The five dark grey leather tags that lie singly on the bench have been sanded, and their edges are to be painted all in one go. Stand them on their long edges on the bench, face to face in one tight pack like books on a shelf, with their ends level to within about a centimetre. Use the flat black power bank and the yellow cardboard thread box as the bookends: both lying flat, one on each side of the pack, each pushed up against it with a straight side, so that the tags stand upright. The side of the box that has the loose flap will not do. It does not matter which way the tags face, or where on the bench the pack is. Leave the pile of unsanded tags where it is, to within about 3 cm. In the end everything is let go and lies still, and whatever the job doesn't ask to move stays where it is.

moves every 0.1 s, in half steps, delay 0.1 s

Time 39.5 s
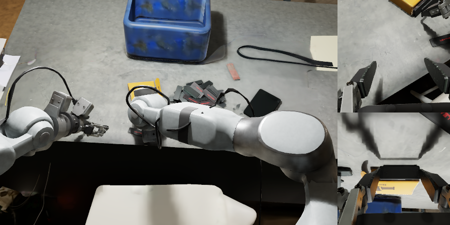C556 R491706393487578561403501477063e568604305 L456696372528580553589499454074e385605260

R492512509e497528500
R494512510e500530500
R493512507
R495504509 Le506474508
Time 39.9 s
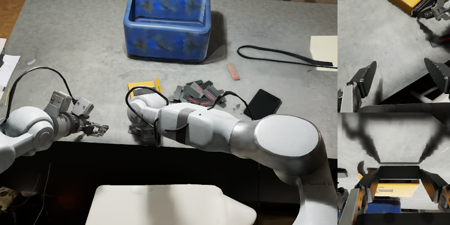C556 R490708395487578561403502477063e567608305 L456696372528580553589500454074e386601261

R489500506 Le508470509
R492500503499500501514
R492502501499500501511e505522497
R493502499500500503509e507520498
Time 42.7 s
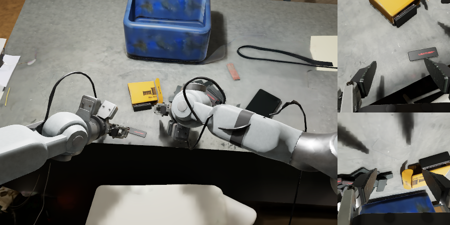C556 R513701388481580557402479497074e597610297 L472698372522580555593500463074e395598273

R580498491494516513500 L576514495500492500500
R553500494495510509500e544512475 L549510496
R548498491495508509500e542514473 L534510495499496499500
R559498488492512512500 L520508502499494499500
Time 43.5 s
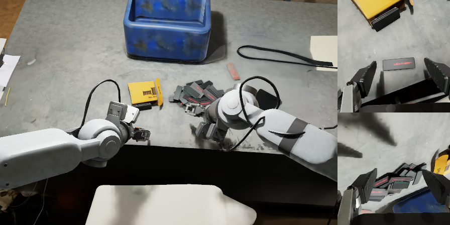C556 R538700384477581554408464516074e617612285 L487702371517581556596500471074e404602281

R570498490492516512500
R570500490491516513500e539514459
R570500493492514512500e534514461
R572502491491516510500
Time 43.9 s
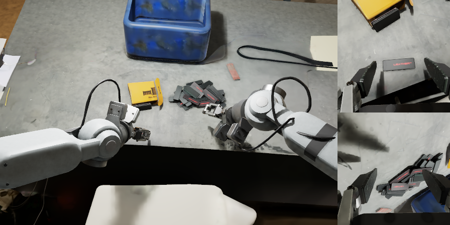C556 R551699382475582552414457527074e626612277 L487702371518581556596500471074e404602281

R573500490491518513500
R568498493492516512500
R568500493491516510500
R569500492489518512500
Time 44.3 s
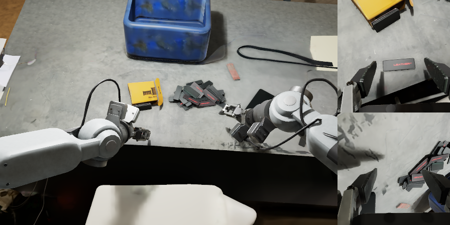C556 R563699380473583549422452539074e631613270 L487702371517581556596500471074e404602281

R563502495492514509500
R568504493491516510500e517510472
R567502490488518513500e518512471
R563502495492516509500
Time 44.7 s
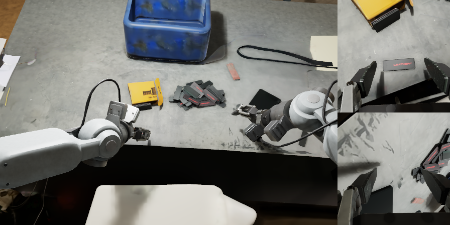C556 R574699378471584546431448550074e634613266 L487702371517581556596500471074e404602281

R561500495491516510500
R565502490487520515500
R561502495492516506500
R556504494492516506500
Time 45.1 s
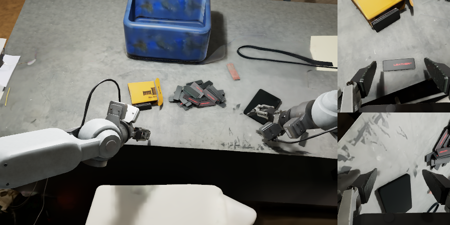C556 R586699376469584544442447561074e637614262 L487702371517581556596500471074e404602281

R556502491487518512500
R580504491485524514500
R580504494485526514500
R572504491484524512500
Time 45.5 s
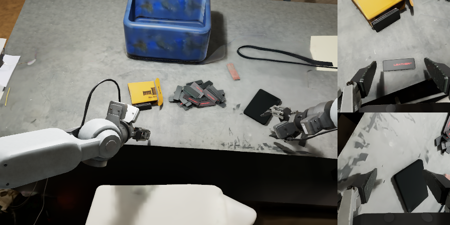C556 R596700374467585541455448573074e638614260 L487702371517581556596500471074e404602281

R569504492484524512500
R565502493485526511500e501512496
R562504493485526511500e499514499
R553504494485524514500
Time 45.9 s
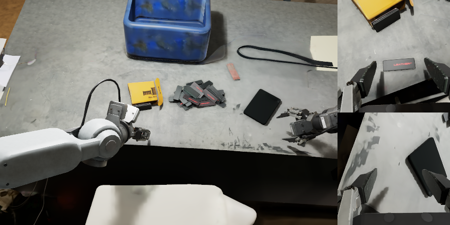C556 R607700373466587536473454585074e638615259 L487702371517581556596500471074e404602281

R553506494484524512500
R551506494482526511500
R546504496484526510500
R541502496484524510500
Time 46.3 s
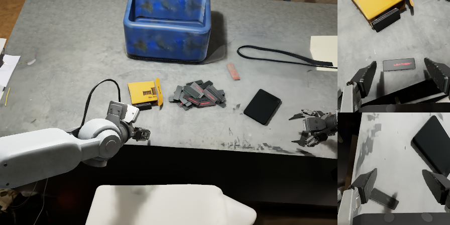C556 R616701371464588532492463593074e637616261 L487702371517581556596500471074e404602281

R538502496485524511500
R537500498485526511500
R535502496484526510500
R523502499490514505500
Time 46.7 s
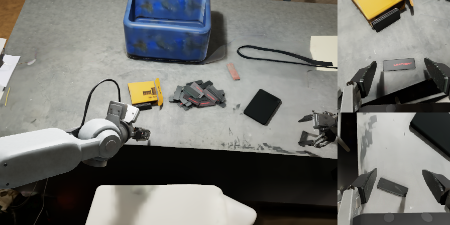C556 R623702370463589528511474596074e635617264 L487702371517581556596500471074e404602281

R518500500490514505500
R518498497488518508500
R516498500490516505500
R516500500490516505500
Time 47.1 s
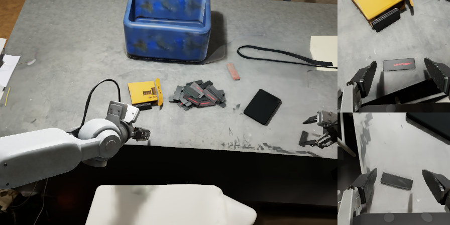C556 R626702370462589525522482596074e633618267 L487702371517581556596500471074e404602281

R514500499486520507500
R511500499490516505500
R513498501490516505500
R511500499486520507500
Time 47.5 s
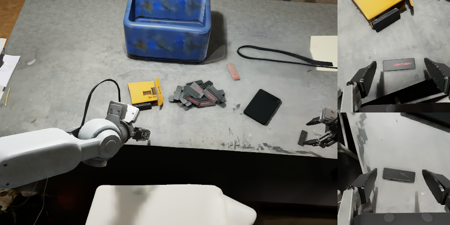C556 R628703369462590522534491594074e631618269 L487702371517581556596500471074e404602281

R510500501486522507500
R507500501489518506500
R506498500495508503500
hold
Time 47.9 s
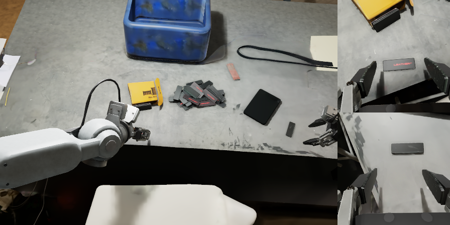C556 R629704369461590520545500589074e629619273 L487702371517581556596500471074e404602281

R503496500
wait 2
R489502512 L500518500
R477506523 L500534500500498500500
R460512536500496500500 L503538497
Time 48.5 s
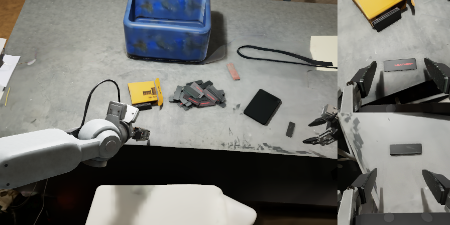C556 R628703371461590520546501589074e627619275 L486703372517581557596499472074e405603282

R459518541 L504532496499498501500
R468518530500498500500 L503522500
R487516518 L504518498
R500516506e462506531 L503514497
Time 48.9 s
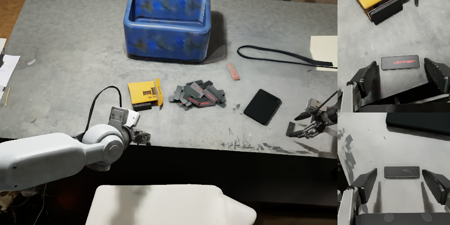C556 R620706377460590519543500590074e618621283 L486709372516581557596500473074e406606283

R501520501e465506525 L504510498
R504520498e465508525 L504506498500502500480
R505522497e462510525 L503506497500502500480e497510497
R504516498e462508525 L501506496500500500485e497510497
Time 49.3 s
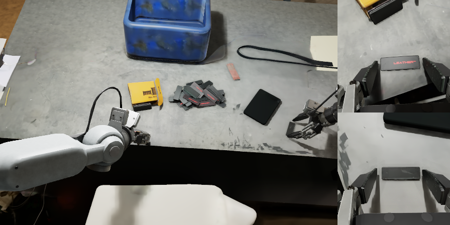C556 R620709378460590519543500590074e614622286 L487709372516580557596500473066e406606283

R501512499e465506522 L498508493497500500493
R501506499499498499480e469504520 L498500493497500500493
R501506496499498499480e471502520 L498490493497500500493
R503506500499500499484 L500472494
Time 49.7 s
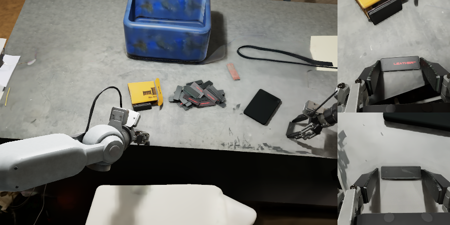C556 R620710378460590519543500590066e611622288 L486709372516581556596499473062e406607282

R505508497499500499492e488504508 L503460500
R504508496499500499492 L506464505
R504500496499500499492 L504480504
R504490496 L503492503
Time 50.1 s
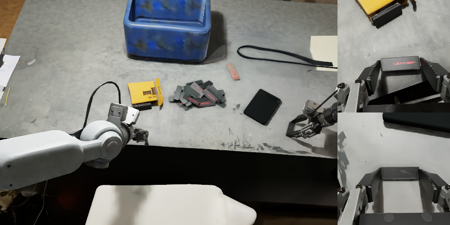C556 R620710378460590519543500590062e609622289 L486704371516581556596499473062e405604282

R503490497 L501494501
R503486500e542492473 L503494503
R501488499e541492472 L503494503
R499486499e531490480 L504494501
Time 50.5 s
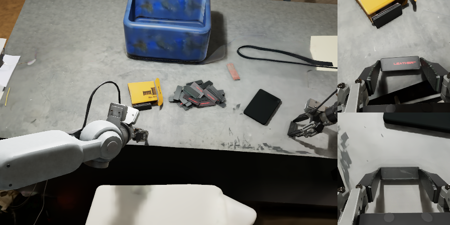C556 R620708378460590518543501590062e612621287 L486704371516581556596499473062e405604282

R496486502 L504496501
R499484501
R503486500
R503492500
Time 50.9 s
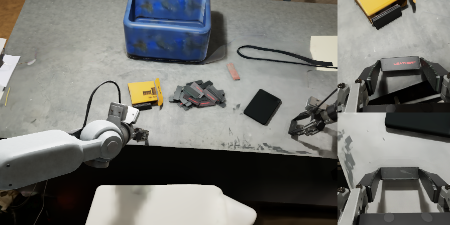C556 R620705378460590518543501590062e616619285 L486704371516581556596499473062e405604282

hold
hold
hold
R490496499507494498490 L501496501502508507490
R482492500513486498490 L500490503505516512490
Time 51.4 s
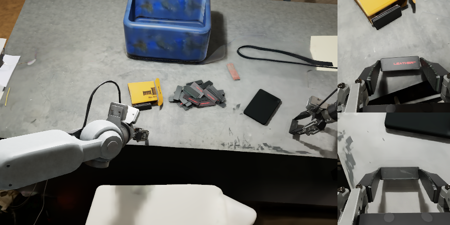C556 R620704378461590519542500591062e618619283 L487703371516581556596500472062e405604282

R456490496520474496490 L502490504507524519490
R432488501524468494490 L499492504506526524490
R418486499522470493490 L503494505504526522490
R414488501521472494490 L499492510506524521490
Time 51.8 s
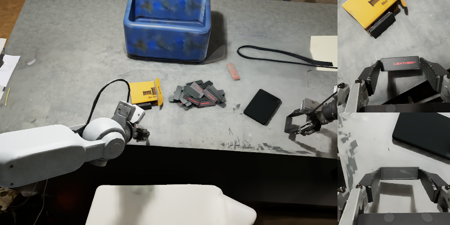C556 R613702379461589525528485595062e627617274 L488701372515580558589514457062e407600283

R425490498517478496490 L495496509503518518490
R432492496517478493490 L496496507503518518490
R430492497519478490490 L498494511504520520490e531454514
R432492498517480493490 L498496509504518517490e533450514
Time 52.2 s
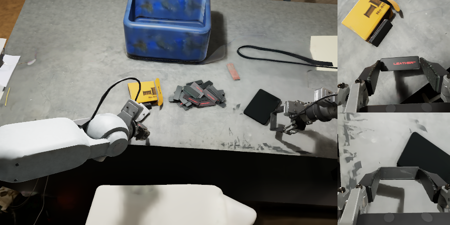C556 R599700379461587531511471595062e632616269 L489699374513581558579527445062e411595285

R430492497517478493490 L494494513504520520490
R431492500521476489490 L492496512504522522490
R440492498515482492490 L495496509504516517490
R436490497516480490490 L495498509503518518490e539454510
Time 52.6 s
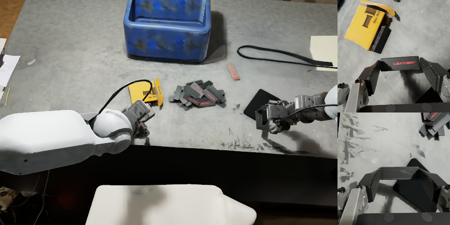C556 R586698380462585536495459591062e634615267 L490698376511580559566538435062e417587288

R438492501522476487490 L494498510503524524490e553444512
R446494498515482492490e501510496 L492494512503516518490
R449494497515482489490e500512497 L491496510503516518490
R441494501520478486490 L494500510503524524490
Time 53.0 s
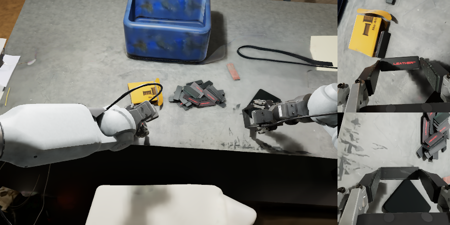C556 R577697380464584541480450584062e634616266 L490697377509580559551547428062e425579290

R423492499525474484490 L497498513503528527490e550462507
R426496496524472482490 L492496515503528527490e553464507
R432498496523472480490 L492496515503528530490
R435496498523474480490 L492498515502526528490
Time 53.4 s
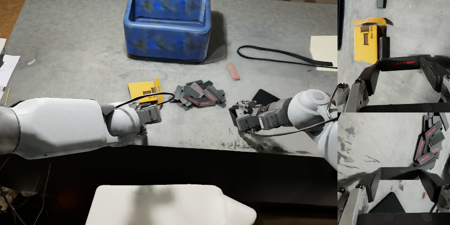C556 R565696381467581549459441569062e633616267 L491697379507580559526555421062e433574291

R440496498521476479490 L494500513502528528490
R443498498520474478490 L492498515503528527490
R449498497521474476490 L494500513503526527490e526494504
R454500497520476475490e488510513 L494500513502526528490e521500503
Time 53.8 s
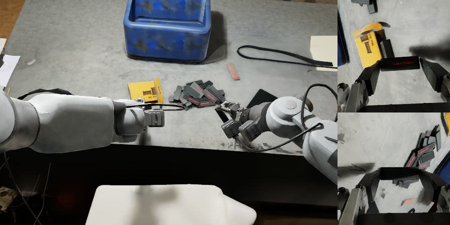C556 R556696381472577557438440551062e631616269 L492697381504581559498559419062e442570292

R457500497520476475490e487512515 L496504510500526527490
R457502497518478476490 L499504510500528527490
R467504495515478474490 L494504513500528527490
R470504495515478471490 L492502515499526528490e509510505
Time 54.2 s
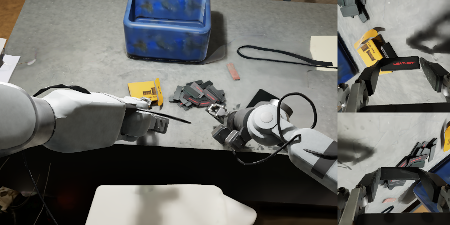C556 R549696382477574563420448531062e629617272 L493698382501581559471557423062e448569292

R477502499517478469490 L491502513499526528490e498516506
R480504496515478471490 L499504510499526523490
R486506495511482475490 L501506508499526526490
R490508496509486478490 L495506509499526528490e514510505
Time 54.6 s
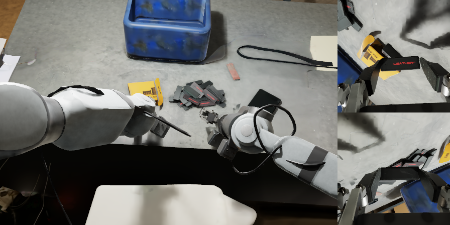C556 R546696382483570569408464513062e626616276 L492699383498581559445548431062e451570293

R493506496505492488490 L494504510499528528490e500516506
R493504496 L498508509497526524490
L501508508496526526490
L499508507496526526490e496524507
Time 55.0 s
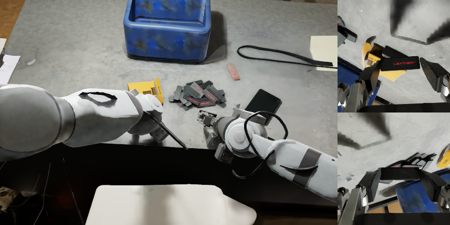C556 R546697382485569570405471508062e625616277 L492700385493581559424534445062e454572294

L499510507496526526490e489526509
L499510504494526524490
L499510504494526524490
L498508509496526526490e495526509
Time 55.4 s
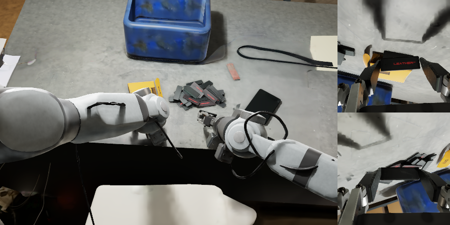C556 R545697382485569570405471508062e625616277 L492702386490581558409516462062e454576295

L499514504496520520490e489532509
L499514504495516514490
L495520512498508509490
L493520517e482542508
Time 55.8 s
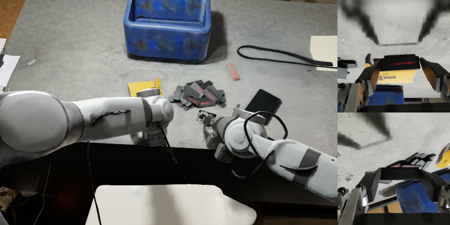C556 R545697382484569570405471508062e625616277 L492704387488581557403503475062e454581297

L491522510e469546508
L495518509
L496514510
L492512512e478536504
